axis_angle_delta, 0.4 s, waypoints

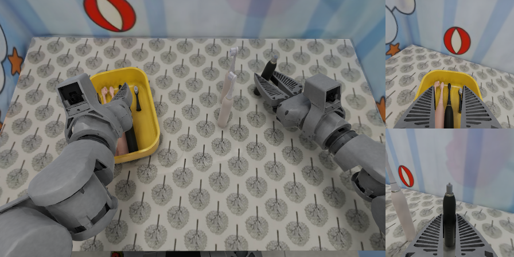R 517 -272 68, 90 27 -34, 28 -96 0, 26. L 510 109 92, 80 3 -60, 14 -98 14, 63. Base. Camera 177 -28 580, 40 -7 -91, -16 -99 1

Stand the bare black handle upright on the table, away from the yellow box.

right position: -0.1 -0.1 -0.4; rotation: -0.37 0.92 -0.09 0.4; gripper: 0.0
left position: 0.1 0.0 -1.0; rotation: 0.37 0.92 -0.11 1.6; gripper: 1.8
base: 0.0 0.0 0.0
